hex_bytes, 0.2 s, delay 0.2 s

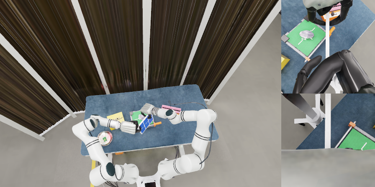R 22 1051 471, -10 90 -42, -76 20 61, 8, tips -15 100 102, -34 109 130, -30 86 77, -42 85 60, -61 80 54. L -47 1015 394, 52 77 37, 76 -21 -62, 28, tips 10 93 112, 33 118 141, 31 83 84, 45 84 68, 61 80 58. Camera 1296, -2 83 55, 100 3 0

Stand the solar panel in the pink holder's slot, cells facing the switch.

7727D47DD7DF832874FFF8008008008008008008008008008008008008008008007E77A77B4800800800AAA800800800800800800800800800800800800800800800
